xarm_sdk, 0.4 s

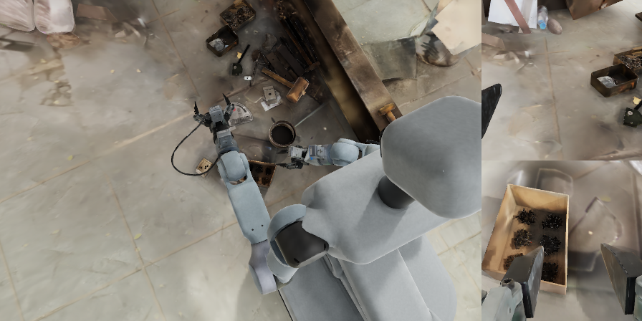R 262 59 139, 39 61 -69, 86 -51 4, 44. L 539 222 364, 96 -12 -26, -13 -99 -3, 101. Camera 63 314 1439, 20 -8 -98, -44 -90 -1
right.set_servo_cartesian([261.7, 59.0, 138.7, 176.9, -46.2, 61.7])
right.set_gripper_position(371)
left.set_servo_cartesian([538.7, 222.3, 364.3, -173.8, -74.8, -13.3])
left.set_gripper_position(850)

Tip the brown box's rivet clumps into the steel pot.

right.set_servo_cartesian([248.2, 76.6, 147.4, 179.6, -48.1, 55.1])
right.set_gripper_position(379)
